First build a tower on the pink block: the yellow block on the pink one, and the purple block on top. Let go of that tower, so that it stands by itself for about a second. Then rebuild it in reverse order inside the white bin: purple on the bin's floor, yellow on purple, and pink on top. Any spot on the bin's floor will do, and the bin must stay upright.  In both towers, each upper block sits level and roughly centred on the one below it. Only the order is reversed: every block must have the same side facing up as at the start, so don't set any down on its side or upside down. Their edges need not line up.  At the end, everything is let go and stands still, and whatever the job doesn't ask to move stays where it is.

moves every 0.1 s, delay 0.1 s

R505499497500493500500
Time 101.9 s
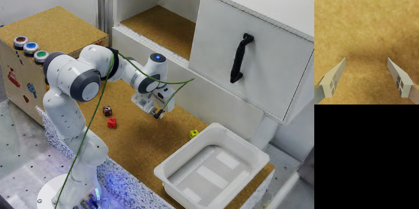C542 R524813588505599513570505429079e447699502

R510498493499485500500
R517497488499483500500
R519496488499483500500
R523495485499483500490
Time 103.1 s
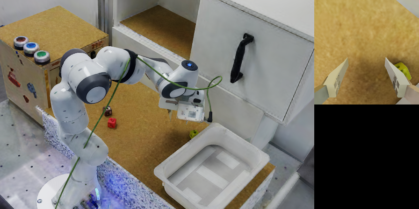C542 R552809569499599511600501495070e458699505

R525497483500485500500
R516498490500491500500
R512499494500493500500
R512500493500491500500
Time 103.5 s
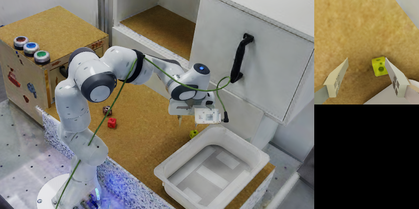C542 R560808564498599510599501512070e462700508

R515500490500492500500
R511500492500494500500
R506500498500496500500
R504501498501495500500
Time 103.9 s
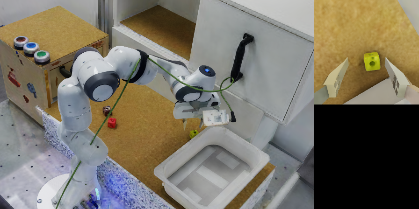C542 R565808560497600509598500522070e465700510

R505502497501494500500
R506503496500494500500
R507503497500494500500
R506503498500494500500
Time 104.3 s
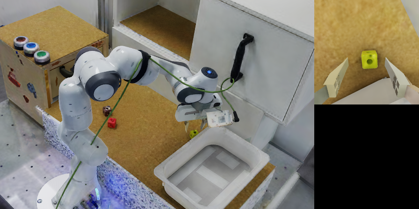C542 R567810559497600509595500532070e466701511

R504503497500496500500
R502501499
hold
hold
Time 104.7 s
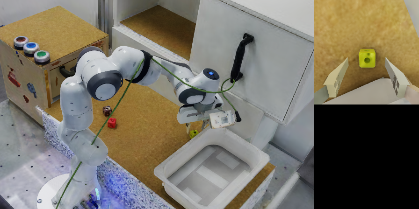C542 R568811558497600509594500534070e468701512

hold
R501507500
R501514501
R501517501
R501513500
R500507500
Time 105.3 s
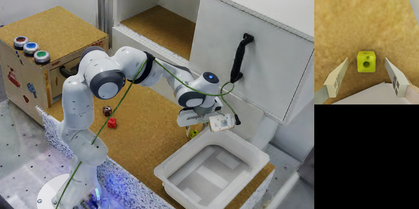C542 R568816559496600509594500534070e469702514

R500505500
R500503500501500500460
R500501500501500500460
R493492501500503500460
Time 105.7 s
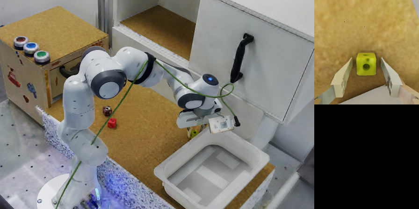C542 R568817559496599510594500533034e468701513

R486485502500506500464
R473484503500506500468
R466490502500505500468
R465495502499504499468
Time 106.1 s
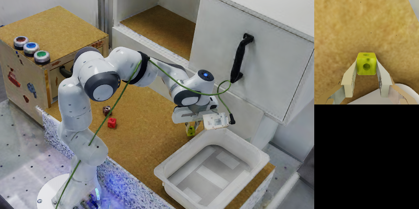C542 R557812560497599510597501526032e461700506

R467494504500504499490
R466494504500505499490
R465495503500505500490
R465495503499505499490
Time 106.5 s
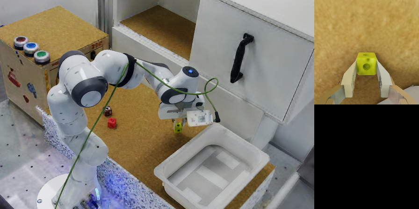C542 R545810562498599510598500520032e452700499

R466495503500505499490
R465495502500505500490
R465496502500504500490
R465496503499504500490
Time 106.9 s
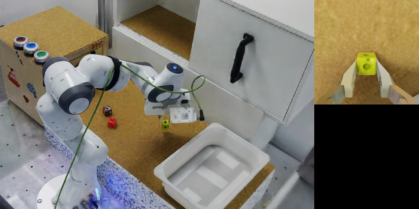C542 R530808564498599511599500513032e442701490

R465496503499505499490
R465496503500505499490
R465496503500505499490
R464497504500505500490
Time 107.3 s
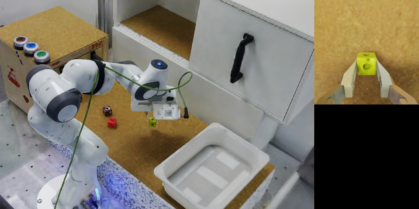C542 R516807565500599510600500506032e432705483

R464497504500505500490
R464497504500505500490
R465498503500505500490
R465498504500505500490
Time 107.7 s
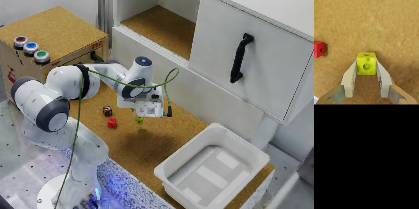C542 R499805567500599510600500498032e423711474

R465499504500505500490
R464499504500505500490
R466500503500505500490
R470500502500504500490
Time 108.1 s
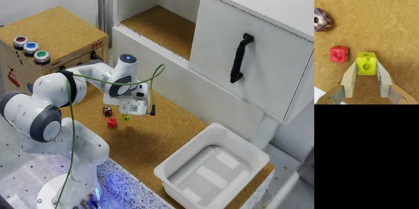C542 R487805569501599510600500492032e419716467

R475501502500503499490
R480501502500503499490
R490501501
R492502500500503500490
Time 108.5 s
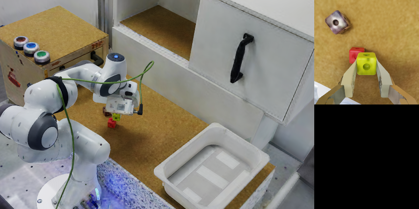C542 R478805570502599510599500487032e416721462

R492503500500504501490
R489503500500503500490
R491502501501502500490
R493502500500502500490
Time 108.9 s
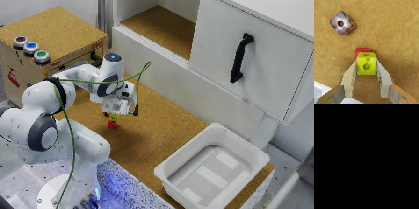C542 R475806571502599510599500484033e416722461

R496505499
R499506500e494502502
R500507500e495501502
R501505500
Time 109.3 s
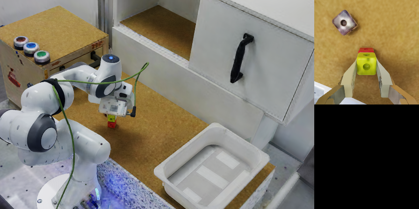C542 R474808570501600510599500483033e415722461

R500502500
hold
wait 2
R500500500501501499514
R500500500500501499513
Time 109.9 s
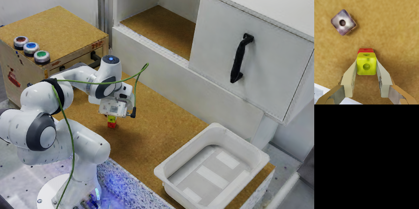C542 R474809570502599510598500482039e415722461

R500501499500500500511
hold
hold
hold
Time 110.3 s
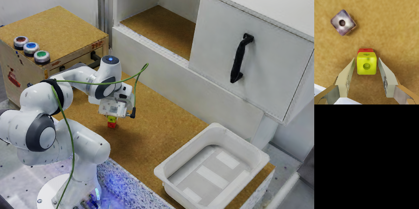C542 R474809570502599510598500482045e415723461

hold
R500494500500500500524
R500488500500500500524
R500480501498493500511
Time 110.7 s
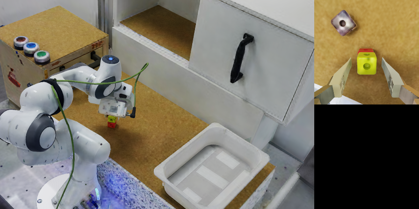C542 R474806571502599510599500485068e416721462

R500477501495487500500
R495483514494485501500
R491490526494484500500
R489501532494484499500
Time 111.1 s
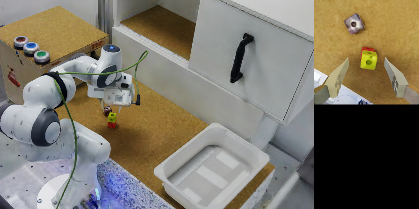C542 R471800576500600503600500505068e420716467

R490504529495486499500
R495504517497492500500
R497505512497493499500
R497507510497492499500
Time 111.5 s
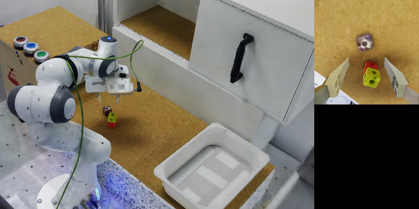C542 R468802584501600497598500521068e428707478

R495510514497492499500
R498508512498494499500
R500502506499497499500
R499502502499496499500
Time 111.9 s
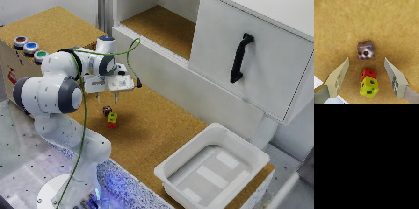C542 R467806589502600494595500530068e431704484

R500505501499495499500
R500508502498495499500
R501507503499495499500
R500506503499495499500
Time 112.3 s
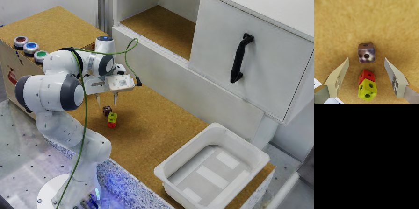C542 R466808589504600492593500537068e433704486

R500506502499495499500
R500504501499497500500
hold
hold
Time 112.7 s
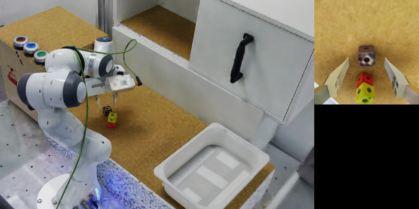C542 R466810590504599491591500541068e434703488

hold
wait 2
R500506500
R500513499
R500517500
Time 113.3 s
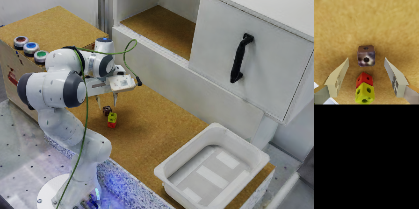C542 R466812589504599491591500542068e434703488

R500515501
R500509502
R500506501
R500503501500501499460
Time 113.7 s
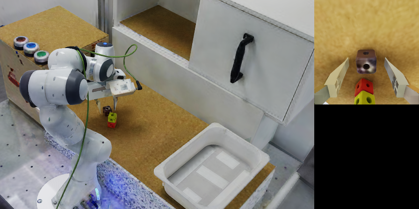C542 R466816590504599491591500542068e435702490

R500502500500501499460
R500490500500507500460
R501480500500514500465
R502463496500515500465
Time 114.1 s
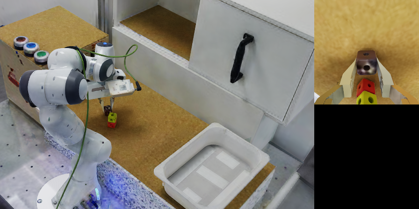C542 R467810590503599490596500529035e433703488

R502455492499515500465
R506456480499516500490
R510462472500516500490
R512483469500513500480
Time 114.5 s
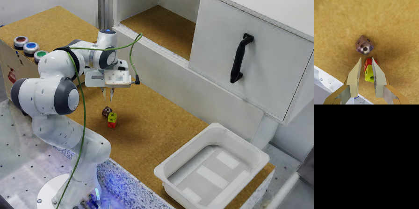C542 R470794581501599490600499506000e427707479

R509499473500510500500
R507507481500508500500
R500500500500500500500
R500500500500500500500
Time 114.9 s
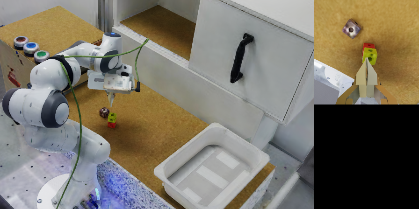C542 R472794576500599490600500499000e423711474

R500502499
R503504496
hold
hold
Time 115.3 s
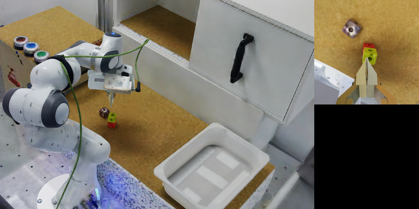C542 R472795575500599489600500498000e423710475

hold
R497501503499507500540
R495502506497514500540
R492503510496515501540
R492504512496515501538
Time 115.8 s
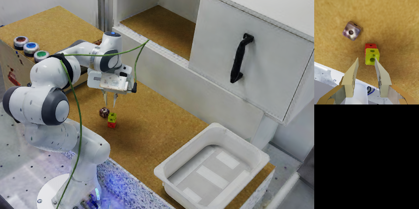C542 R470795577498599486598500482045e423709478

R490507513497516501524
R488509514496516501509
R489513516497515501500
R491515515497514501500
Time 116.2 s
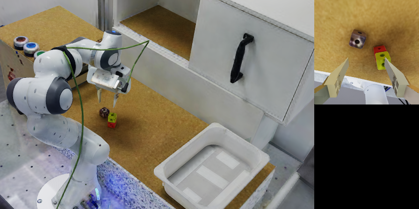C542 R466799582493598482591499459069e425706486

R495511509498509501500
R496509505499507501500
R497509505499509501500
R497512504498508501500
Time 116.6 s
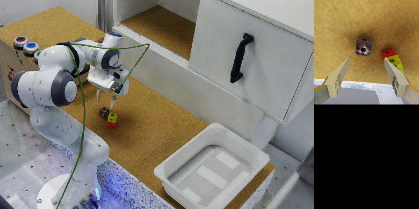C542 R464804585489598481584499445069e427704492

R498510504499506501500
R499507503499506501500
R499507501499507501500
R499509501499508501500
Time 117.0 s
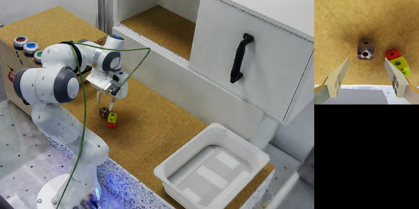C542 R463808586485597481578499437069e428703494

R500508502499508501500
R500505501499505501500
R500503502
hold
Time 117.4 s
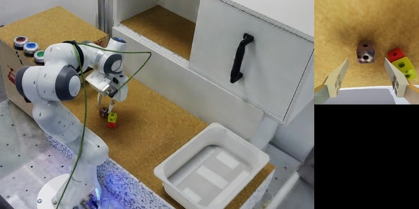C542 R463809586483597481574499433069e429702496

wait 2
R499507501500497500500
R499514501500494500500
R500517501500494500500
R501514500500495500500
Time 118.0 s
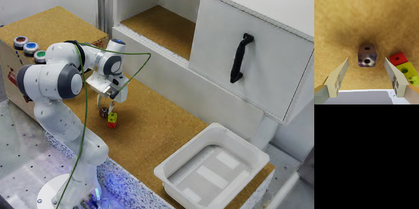C542 R463814586484597479579500438069e430702498

R501508500
R500506500
R501503500500500500460
R501502500500500500460
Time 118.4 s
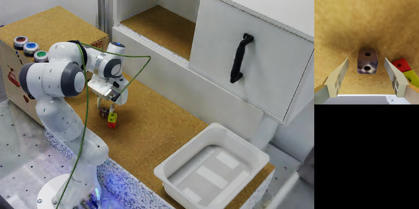C542 R463816586485597479580500439054e431701499

R501490499500495500460
R501478499500489500465
R502461496499488500466
R504453493499488500466
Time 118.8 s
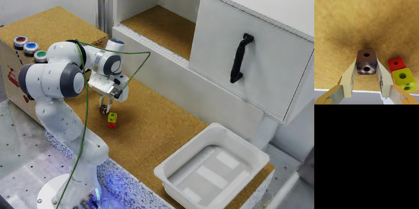C542 R463806586488597477588500452035e429702495

R510453484500488501490
R515458476500488501490
R517480472500490500490
R515499477499492499490
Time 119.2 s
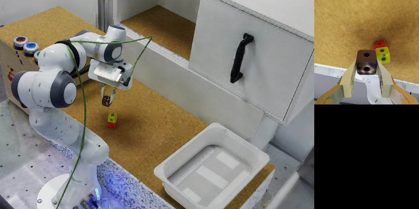C542 R469792577491596475594500467035e426705488

R512509481499493500490
R511505486500495500490
R507504490501495500490
R503508492500494500490
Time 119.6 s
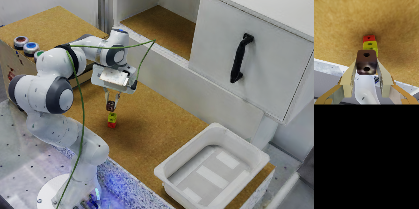C542 R473795572493596474597500475035e425706485

R503510495500494499490
R504507496501495499490
R503505496501496500490
R501505496
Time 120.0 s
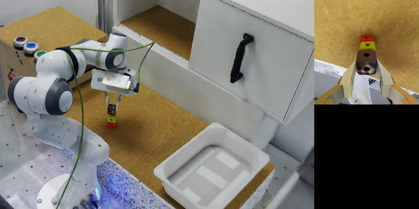C542 R474798571495597474598500481035e425706484

R501506499
R500507500
R500505500
hold
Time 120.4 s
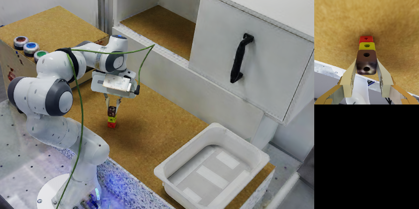C542 R474800570495597474598500482035e425706484

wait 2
R500501500500500500540
R500501500500500500540
R500500500500500500537
R500499500500500500518
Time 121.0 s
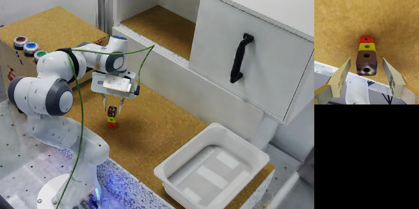C542 R474800570495597474598500482075e425706484

hold
hold
hold
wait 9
R500500500500500500460
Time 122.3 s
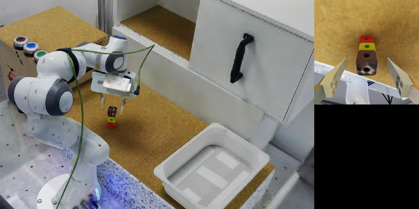C542 R474800570495597474598500482071e425706484

R500500500500500500460
R500500500500500500460
R500500500500500500460
R500500500500500500466
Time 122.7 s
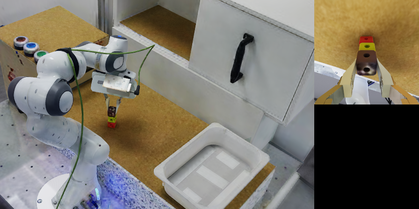C542 R474800570495597474598500482035e425706484

R500500500500500500466
R500500500500500500466
R502488498
R505476496
R517465487
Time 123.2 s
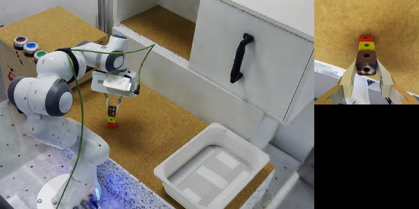C542 R475795570495597475598500481035e424707483

R527464478
R531474476
R526483480
R524489482
